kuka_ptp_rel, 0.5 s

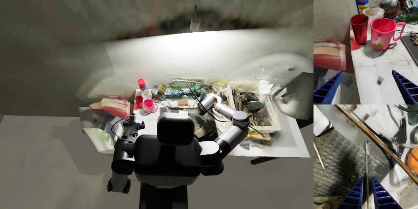R joints -69 -66 78 -87 -71 63 -86, 443 -335 98, 21 -9 -97, 64 -74 21, 20. L joints 26 12 -5 -134 12 45 95, 345 230 124, 82 -10 -56, -14 -99 -3, 103. Camera -164 38 1369, 47 2 -88, 3 -100 -1

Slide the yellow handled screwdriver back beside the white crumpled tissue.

END
